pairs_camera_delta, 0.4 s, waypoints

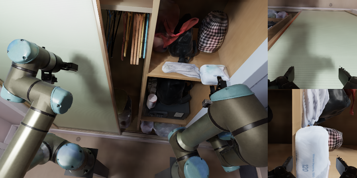R 460 -43 931, 10 -83 55, 2 -55 -83, 87. L -329 -100 804, 3 4 100, -100 -8 3, 88. Camera 1578, 2 -51 -86

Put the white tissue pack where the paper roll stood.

R: position x=+1 y=-10 z=+8 rotation rx=+1.5 ry=+0.0 rz=+0.2
